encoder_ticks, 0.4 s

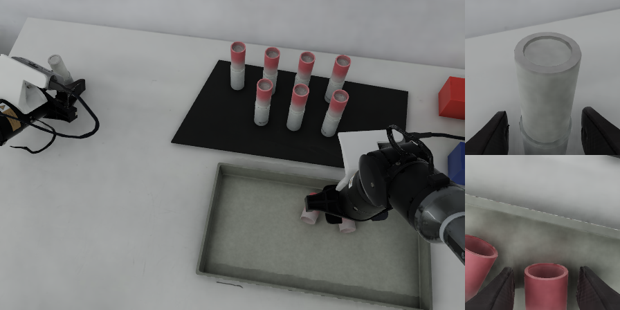R joints 24 114 -73 -1 42 10, 374 -139 20, 18 5 -98, 23 -97 0, 38. L joints 19 129 -66 56 -46 -33, 528 358 32, 87 -29 -40, -31 -95 1, 44. Camera 91 -12 681, 47 8 -88, 17 -99 0
2319,3345,1221,2035,2525,2160,38,2269,3513,1297,2684,1525,1672,44

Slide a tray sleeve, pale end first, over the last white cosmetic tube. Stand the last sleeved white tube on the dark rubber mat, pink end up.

2319,3345,1222,2035,2525,2160,36,2269,3511,1297,2684,1525,1672,41
